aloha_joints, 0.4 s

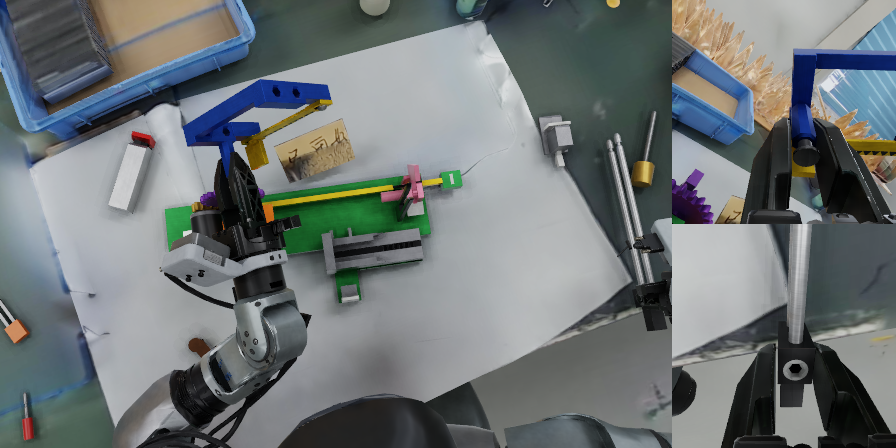R joints 30 -74 -37 -6 59 78 28, 81 -389 45, 5 -1 -100, -17 -98 0, 20. L joints -47 36 -52 -31 -58 -27 68, 343 55 232, 99 -5 9, -10 -72 69, 14. Camera 155 4 824, 17 -5 -98, -30 -95 0
[-0.828, 0.624, -0.901, -0.533, -1.009, -0.468, 1.187, 0.17, 0.529, -1.292, -0.639, -0.098, 1.028, 1.359, 0.494, 0.24]

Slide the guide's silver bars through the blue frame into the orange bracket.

[-0.842, 0.646, -0.938, -0.566, -0.992, -0.402, 1.210, 0.00, 0.621, -1.403, -0.720, -0.009, 0.978, 1.286, 0.687, 0.00]
